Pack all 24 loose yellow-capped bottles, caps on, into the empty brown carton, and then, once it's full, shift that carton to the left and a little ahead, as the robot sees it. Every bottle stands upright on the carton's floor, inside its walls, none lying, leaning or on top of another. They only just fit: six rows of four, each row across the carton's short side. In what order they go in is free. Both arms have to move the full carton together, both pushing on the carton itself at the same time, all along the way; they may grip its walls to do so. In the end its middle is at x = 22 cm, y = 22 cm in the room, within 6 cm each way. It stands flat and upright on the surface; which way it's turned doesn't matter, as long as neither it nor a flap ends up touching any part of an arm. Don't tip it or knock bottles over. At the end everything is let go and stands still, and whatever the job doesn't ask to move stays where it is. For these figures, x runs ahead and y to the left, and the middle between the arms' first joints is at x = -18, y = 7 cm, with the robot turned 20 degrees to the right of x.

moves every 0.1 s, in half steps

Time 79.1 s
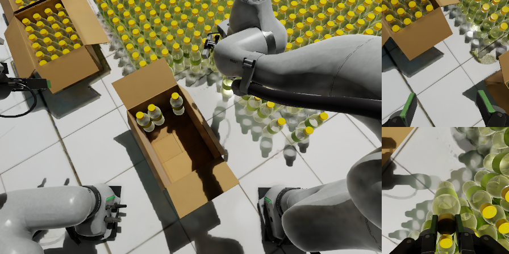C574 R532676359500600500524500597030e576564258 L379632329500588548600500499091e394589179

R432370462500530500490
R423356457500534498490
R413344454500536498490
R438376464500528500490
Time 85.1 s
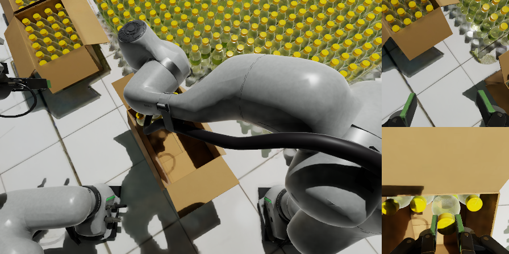C574 R465678335502600498587500549030e554573267 L379632329500588548600500499091e394589179

R489552511
R489550511
R489544511
R489540511
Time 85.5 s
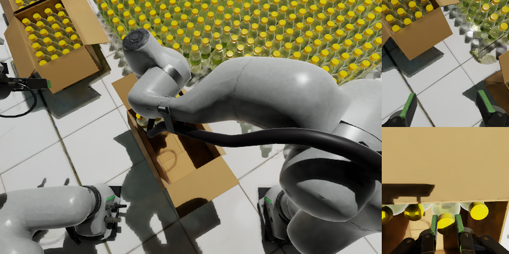C574 R466685335501600498587500549030e553574268 L379632329500588548600500499091e394589179

R489532511
R487528511
R487526511
R487526511
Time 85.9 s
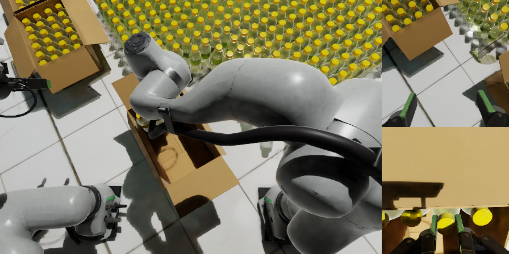C574 R465688335502600498587500549030e552575269 L379632329500588548600500499091e394589179

R489526509
R489526509
R489520509
R487516509
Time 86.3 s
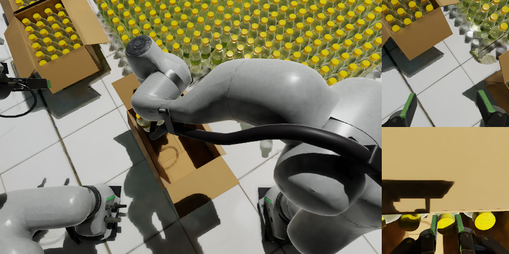C574 R466690335502600498587500549030e551576269 L379632329500588548600500499091e394589179

R487512509
R487510509
R487508509
R487508509
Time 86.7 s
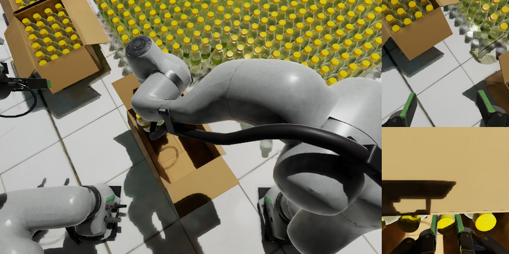C574 R465690336501600499587500549030e551576269 L379632329500588548600500499091e394589179

R489508509
R492506505
R494506504
R496506502
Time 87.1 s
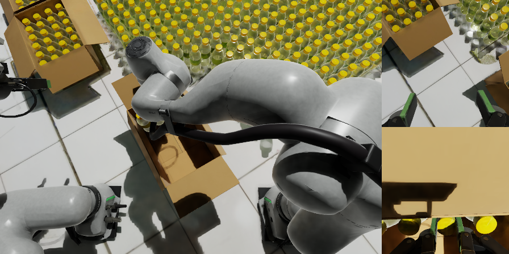C574 R465690336501600500588500548030e551576270 L379632329500588548600500499091e394589179

R496506502
R496506502
R498506502
R498506500
R498506500
R498506500
R498506500
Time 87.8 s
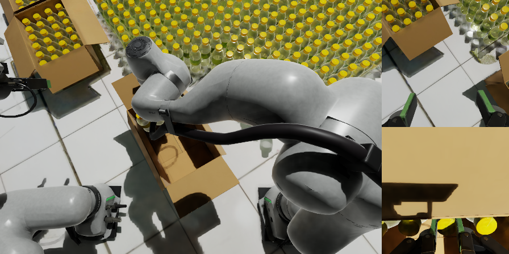C574 R464690337500600500588500548030e551576270 L379632329500588548600500499091e394589179

R498506500500500500514
R498506500500500500508
R500506498500500500508
R502504498
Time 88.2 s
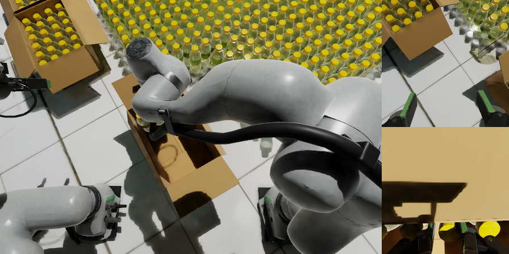C574 R464692337500600500588500548038e550577270 L379632329500588548600500499091e394589179

R504496498
R504490498
R502490498
R504490498
R504490498
